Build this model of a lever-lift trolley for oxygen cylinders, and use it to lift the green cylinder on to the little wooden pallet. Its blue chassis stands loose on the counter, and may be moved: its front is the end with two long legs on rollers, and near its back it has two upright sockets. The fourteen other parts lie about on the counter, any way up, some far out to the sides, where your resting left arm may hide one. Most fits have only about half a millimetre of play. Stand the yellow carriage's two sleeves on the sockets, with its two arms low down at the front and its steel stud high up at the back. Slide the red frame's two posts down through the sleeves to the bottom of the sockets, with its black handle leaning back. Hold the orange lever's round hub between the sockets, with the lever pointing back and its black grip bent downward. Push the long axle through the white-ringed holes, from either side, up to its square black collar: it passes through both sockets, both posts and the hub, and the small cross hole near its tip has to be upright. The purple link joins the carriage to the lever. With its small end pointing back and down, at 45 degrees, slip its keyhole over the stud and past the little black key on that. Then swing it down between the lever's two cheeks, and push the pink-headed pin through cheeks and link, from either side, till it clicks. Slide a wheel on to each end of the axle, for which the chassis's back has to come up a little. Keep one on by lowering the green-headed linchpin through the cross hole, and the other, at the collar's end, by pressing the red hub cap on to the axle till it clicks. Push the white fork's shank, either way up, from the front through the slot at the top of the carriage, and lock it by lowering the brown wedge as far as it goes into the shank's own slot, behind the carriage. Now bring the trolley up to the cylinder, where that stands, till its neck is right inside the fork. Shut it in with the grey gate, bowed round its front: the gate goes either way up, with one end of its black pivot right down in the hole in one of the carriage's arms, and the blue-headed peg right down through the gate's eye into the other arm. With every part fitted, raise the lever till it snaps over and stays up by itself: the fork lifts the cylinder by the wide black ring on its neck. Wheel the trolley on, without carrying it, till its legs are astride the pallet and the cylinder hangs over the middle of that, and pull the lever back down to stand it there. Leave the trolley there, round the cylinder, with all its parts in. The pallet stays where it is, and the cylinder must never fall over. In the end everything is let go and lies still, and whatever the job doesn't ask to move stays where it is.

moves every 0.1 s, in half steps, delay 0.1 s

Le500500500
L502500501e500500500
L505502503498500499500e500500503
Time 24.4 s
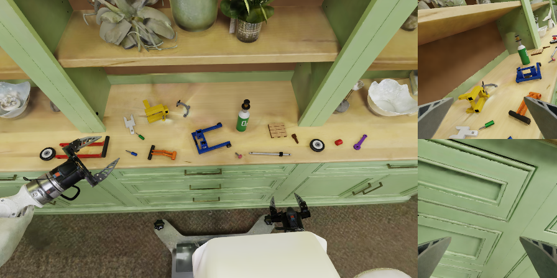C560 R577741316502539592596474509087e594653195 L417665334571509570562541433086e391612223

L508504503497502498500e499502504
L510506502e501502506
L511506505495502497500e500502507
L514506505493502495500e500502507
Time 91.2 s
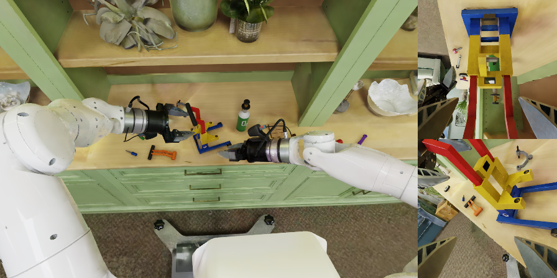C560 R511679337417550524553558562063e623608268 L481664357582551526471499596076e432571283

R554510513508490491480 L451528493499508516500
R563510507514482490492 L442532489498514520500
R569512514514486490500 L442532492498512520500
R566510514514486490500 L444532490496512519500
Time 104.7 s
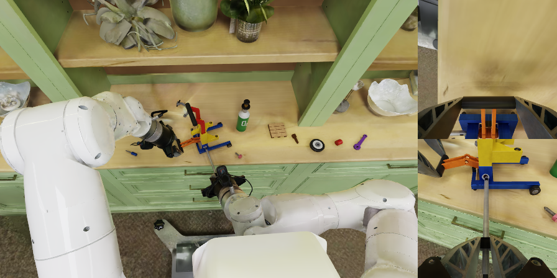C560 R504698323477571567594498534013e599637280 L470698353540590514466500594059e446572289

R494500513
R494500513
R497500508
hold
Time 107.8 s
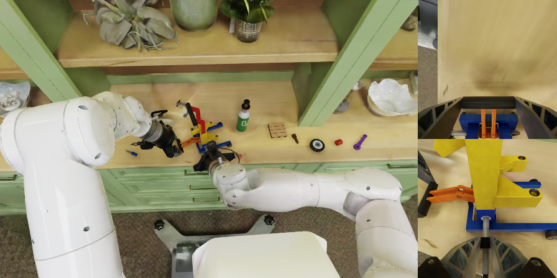C560 R496698344477571566594499534014e591634286 L470698353540590514466500594059e446572289

R496500512
R496500512
R497500508
R498500503
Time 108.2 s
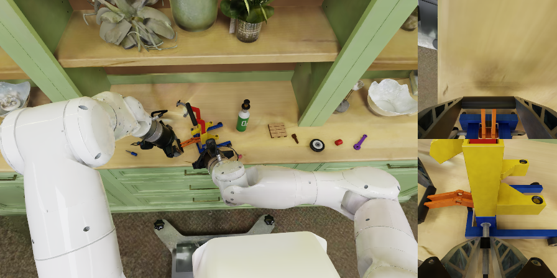C560 R495698346477571566594499534014e590634287 L470698353540590514466500594059e446572289

hold
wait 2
R498498506
R496498512
R496500509
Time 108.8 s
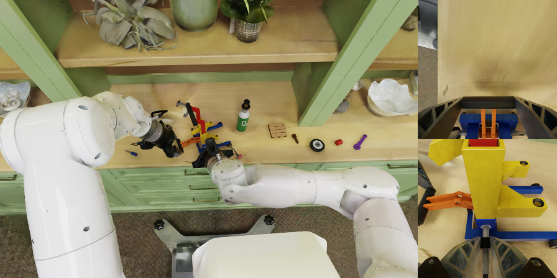C560 R495698347477571566594498534014e590634287 L470698353540590514466500594059e446572289

R496500509
R495500511
R497500508
R497500508
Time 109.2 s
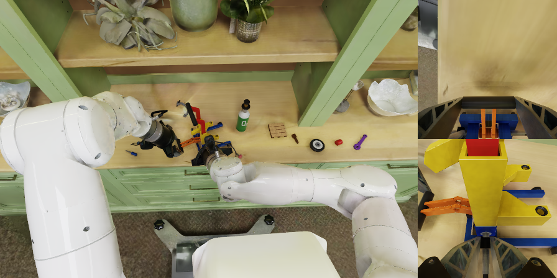C560 R494698349477571567594498534014e588634288 L470698353540590514466500594059e446572289

R495500511
R497498508
hold
hold
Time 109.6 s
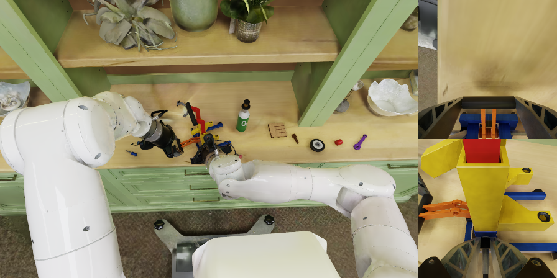C560 R494698350477571566594498534013e588634288 L470698353540590515466500594059e446572289

hold
R499500502502500501514 L500500500500500500514
R499500502502500501508 L500500500500500500508
R500500500500500500505 L500500500500500500506
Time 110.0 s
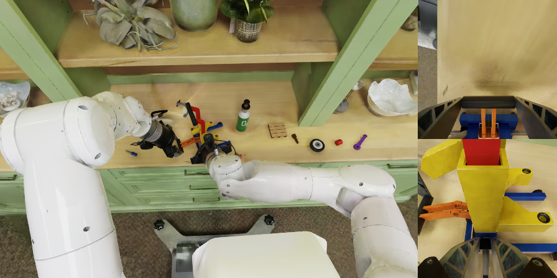C560 R493698351477570567594499534022e588634288 L470698353540590515466500594068e446572289

hold
hold
hold
R504492491 L495488497
R508482481 L489476495
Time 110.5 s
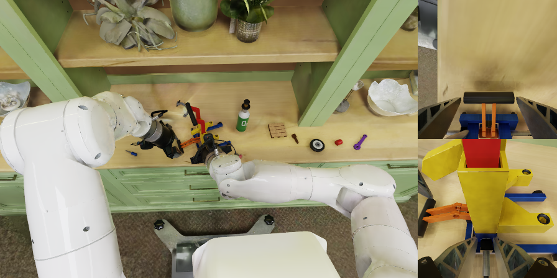C560 R494698351477571567594498534021e588633288 L470698352540590514466500594067e446571289

R508470471 L480462498
R510464465 L473454496
R503476478 L481470499
R499492492 L489488502
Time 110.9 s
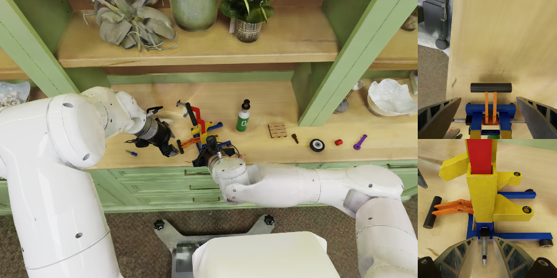C560 R496692345477571567594499534021e591632288 L467690352541590514466500594067e445567286

L494500498
L493500500
L494498501
L493498503
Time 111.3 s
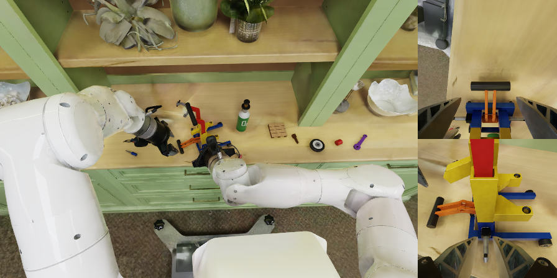C560 R496692345477571567594499534021e591632287 L467690351541590514466500594067e445566286

L493498503
L494500501
L494500501
L494500501
L493500503
L493500503
L496498502
L496498502
R530500502502506501522 L496500502
R560500501503514500522 L496500502
R554502499503512500513 L496500502
R548502497503510500500 L496500502
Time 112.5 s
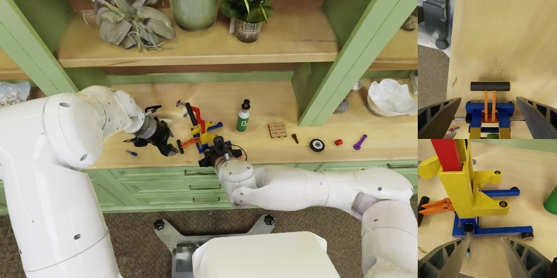C560 R504692345482570570596498527043e596632285 L467690351541590514466500594067e445566286

R563504497503514500500 L496500502
R573504500503516500500
R546504498501510498500
R546502498503510500500
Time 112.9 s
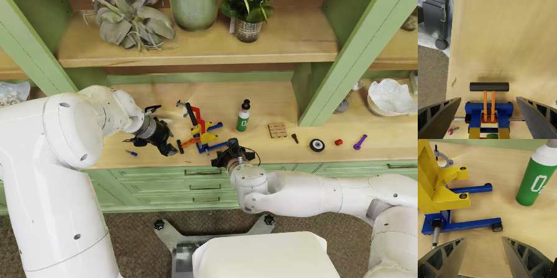C560 R515692345488568572598497519043e602631281 L466690351540590514466500594067e445566286

R557500498504514501500
R574504498503516500500
R543504498500508500500
R544502499501510498500
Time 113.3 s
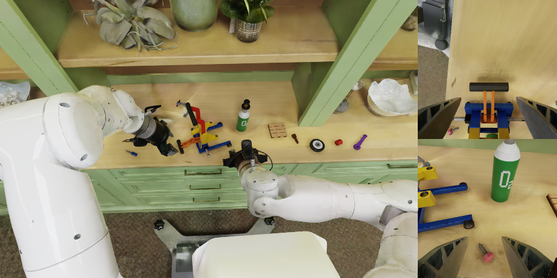C560 R527692345495567575599497510043e608630277 L466690352540590514466500594067e445566286

R559500500503514500500
R573502500504516501500e532498464
R544502499503510500500e520502475
R543504498501510498500
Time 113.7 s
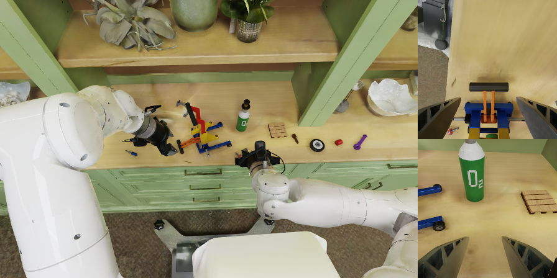C560 R540693345503565576600496500043e614629271 L466690352540590515466500594067e445566286

R559500500504514501500
R575502501504516501500
R544502499501510498500
R543500501503510500500
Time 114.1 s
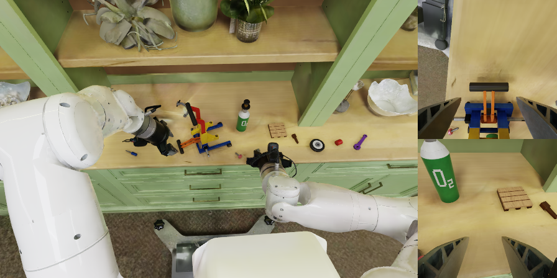C560 R550693345510563577599496491043e617627267 L466690352540590515466500594067e445566286

R559500502504514501500
R575502501503516500500
R543500501503508500500
R543500501503510500500
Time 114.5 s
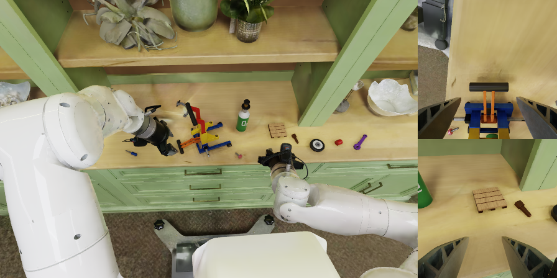C560 R563693345518561577598495481043e622624262 L466690352540590515466500594067e445566286

R559502500503514500500
R575502501503516500500e520490468
R548500502503510500500e513498475
R548502502503510500500
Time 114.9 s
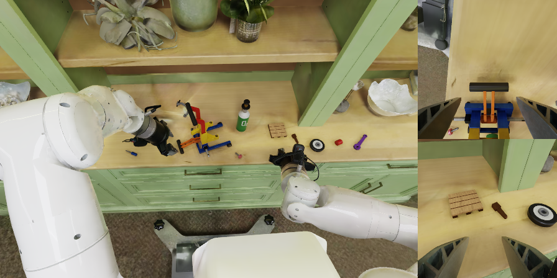C560 R574693345525559577596496472043e625622258 L466690352540590515466500594067e445566286

R560502501503514500500
R577502502504518498500
R548502502503510500500
R548502502503510500500
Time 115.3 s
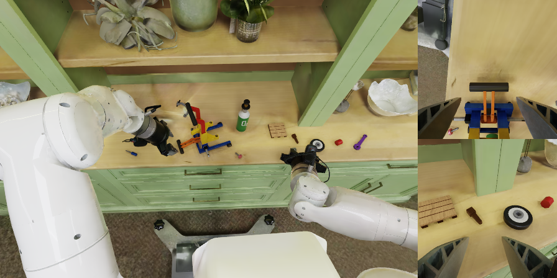C560 R586694345532558575593496464043e627620254 L466690352540590514466500594067e445566286

R562502502504514501500
R577504502503516500500
R548502502501510498500
R547500503503512500500
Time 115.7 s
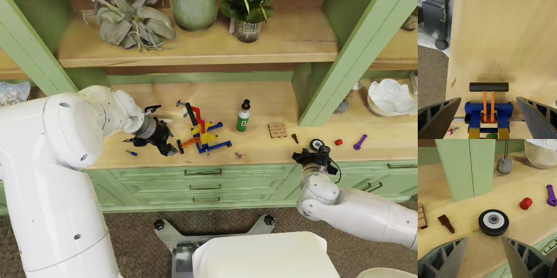C560 R596694345538556574590497456043e629617252 L466690352540590514466500594067e445566286

R562502502504514501500
R579502502504516498500
R550502501501510498500
R547500503503510500500
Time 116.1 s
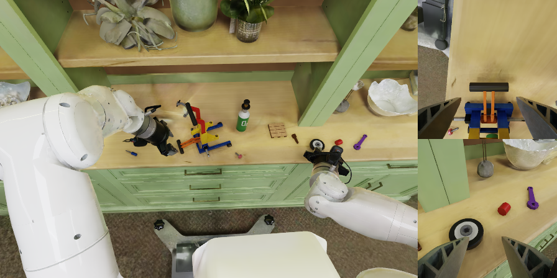C560 R608695345545554571585497448043e630615250 L466690352540590514466500594067e445566286

R561502503504514501500
R578502503504518498500
R548502504503510500500
R545502505503510500500
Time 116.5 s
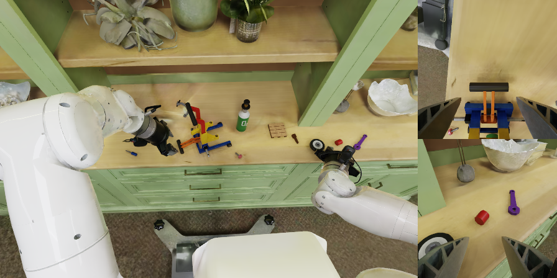C560 R620695345551553568580498440043e630613248 L466690352540590514466500594067e445566286

R558504504503512500500
R563502505503512500500
R551502504503512500500
R527500504503506500500e499508494
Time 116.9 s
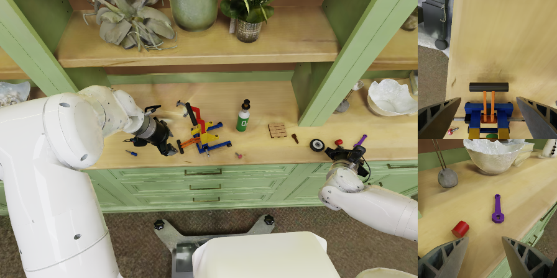C560 R631696346557551564575500433043e631613247 L466690352540590515466500594067e445566286

R520504507503504500500
R521508508
R522508510
R519504508500502500500
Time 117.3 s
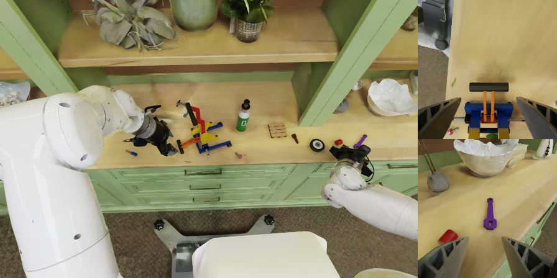C560 R635697347559550564573500432043e631614247 L466690352540590514466500594067e445566286

R515504506
R511504508500502500500
R511504508
R511504508502502501500
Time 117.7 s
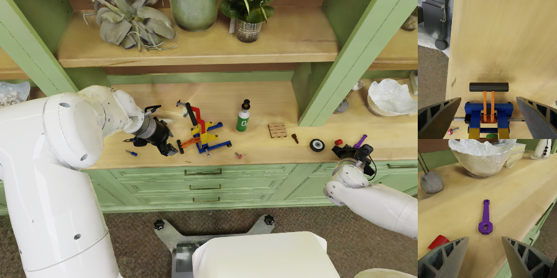C560 R638698348560550563573500431043e631614247 L466690352540590515466500594067e445566286

R511502508
R507500505
R502500504
hold
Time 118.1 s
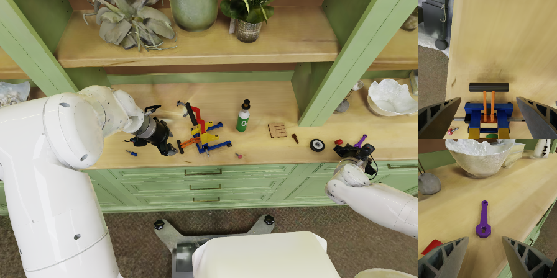C560 R640698349560550563572500431043e630614248 L466690352540590515466500594067e445566286

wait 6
R508508513
R516516523
R518516523
R511508512
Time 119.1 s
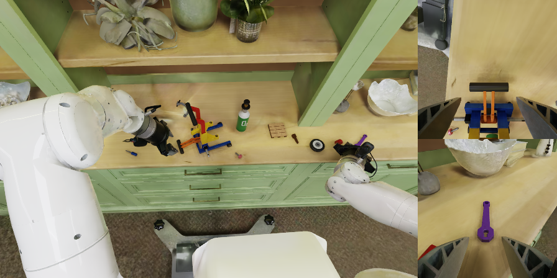C560 R642701352560550563572501431043e630616249 L466690352540590515466500594067e445566286

R509506508
R509506511
R512508511
R510506510
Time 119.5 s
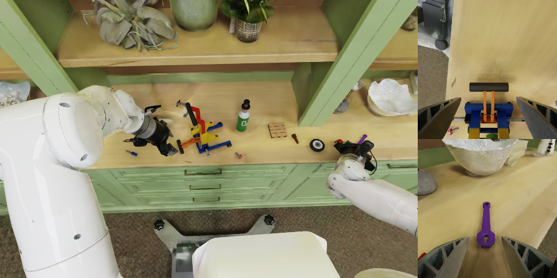C560 R643702354560550563572501431043e629618250 L466690352540590515466500594067e445566286

R505504506
R505504506
R507506507
R509506508
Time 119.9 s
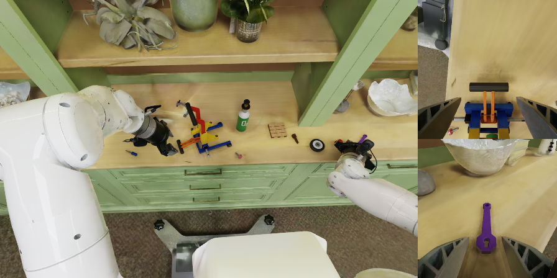C560 R645703356560550563572501431043e628619251 L466690352540590515466500594067e445566286

R505502506500502500460
R502500501500502500460
R501500498500500500471
R501500498500500500477
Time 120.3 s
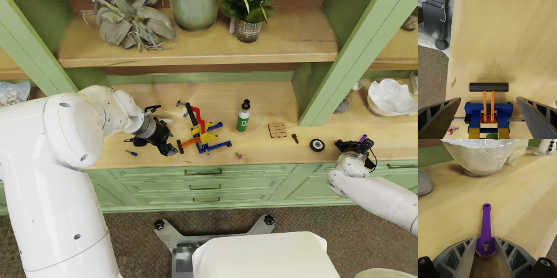C560 R645704357560550562572501430024e628619251 L466690352540590515466500594067e445566286

R501500498500500500477
R501500498500500500477
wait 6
R498470499 L491470496506506502460
R498438499 L480440493513510502460
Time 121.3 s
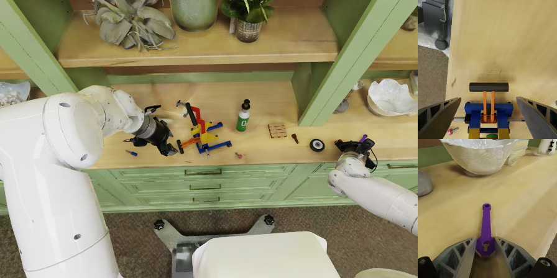C560 R645702356560551562572500430023e629617250 L466689351541590515468499595054e445563284

R471440507500490503490 L480424493518510505467
R440460509500480507490 L488426486518512505485
R441478505497482508490 L496440485515512503495
R442484506499482509490 L515464486517510504500
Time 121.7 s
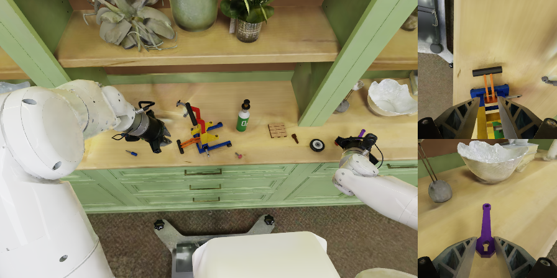C560 R638694356553553566577502436023e631612247 L464676349540589522476487596021e445555277

R431488508500478510490 L537480482518512505500
R427492507499478509490 L550484474515516506500
R426496505498478510490 L556488476517516504500
R425496506498478510490 L566492475518516505500
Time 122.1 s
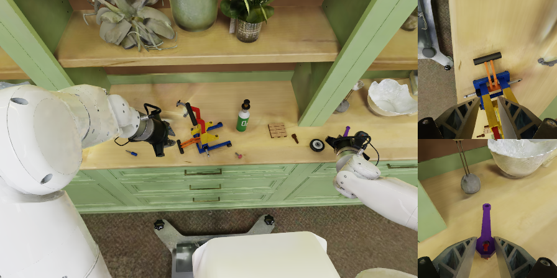C560 R622692358536557573587508451023e632609245 L471671346539587531486472595021e451547272

R431494505499478509490 L568496472517514504500
R428498501499476509490 L570496473517516504500
R431502498498476510490 L570498473518518505500
R437504495496480509490 L564498474517516504500
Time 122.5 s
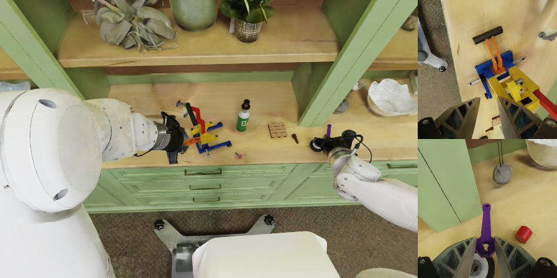C560 R609692359522560577592513464023e632607244 L482671342539584538495461592021e458544269

R437506493499478509490 L566498475517516504500
R430506492503474509490 L574496478521518505500
R449510489503480507490 L561498479517516504500
R452508491504480508490 L560500483515516506500
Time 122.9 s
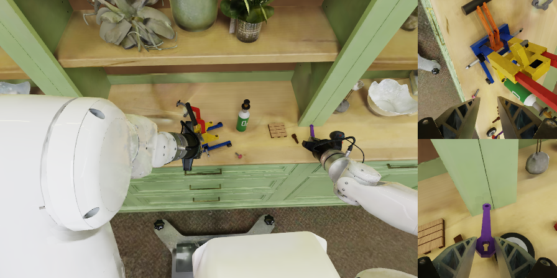C560 R596693358504560580596520480023e633606243 L495670339541579545506448585021e467542267

R444504493508474510490 L571498493520518507500
R461506493504482508490 L561500489515516503500
R471506497504482508490 L559500492517516504500
R457500502509476511490 L568500501520518507500
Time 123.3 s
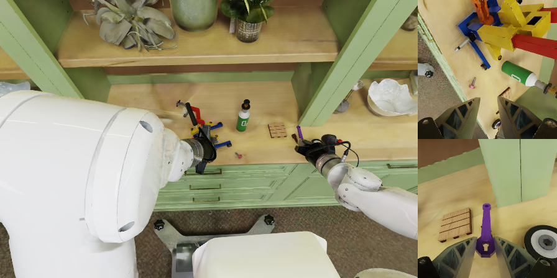C560 R585693356487556581596528496023e633605242 L506669338543575551516438577021e473543266

R473502501507482507490 L562504495514516505500e498508513
R472506502503482507490 L560504498515514503500e487510518
R461502507503478509490 L575496504519516501500
R469500505503482507490 L567500498515516503500
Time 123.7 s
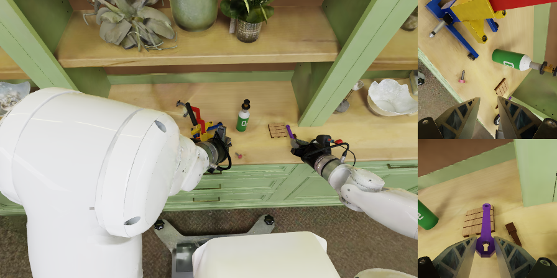C560 R575693357468551580592536515023e633607242 L519669340546568557527428564021e476546269

R470500508500480507490 L566502500517516504500e505516518
R462500510496476512490 L573504504518516505500e499522526
R472498512499482509490 L569502499513514502500
R470496511498482510490 L562512509516516501500
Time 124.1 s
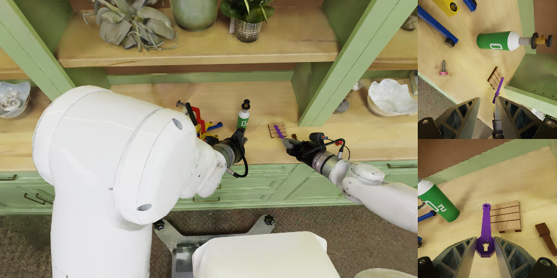C560 R568693357454549574587542526023e632609244 L529670341548563560535423553021e478549272

R457498506495476514490 L562526519521520505500e511550544
R472496509498484510490e492530511 L545526512514514505500e489542544
R478494507497486508490e492528509 L540530516510508500500
R474496499495482511490 L538536529512508501500
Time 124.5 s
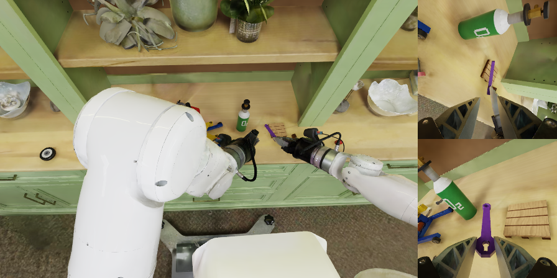C560 R561692358440547565579550537023e631614247 L539673345553557563542418539021e480557279

R476496500498484510490 L532544527508510503500e493558541
R487498505498490506490 L517530521506506502500e472542537
R497500505 L515522517
R501498506 L522520510
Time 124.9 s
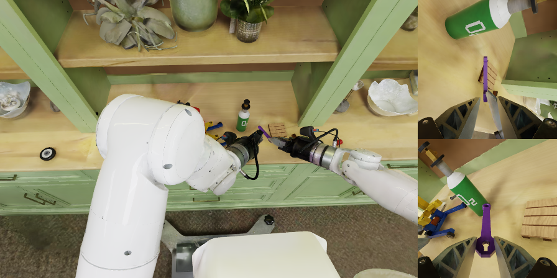C560 R556692357431544557571556543023e629617250 L544681351555554564545417532021e479567286

L521518512
L516516509e475526519
L511512508e467524519
L514508505
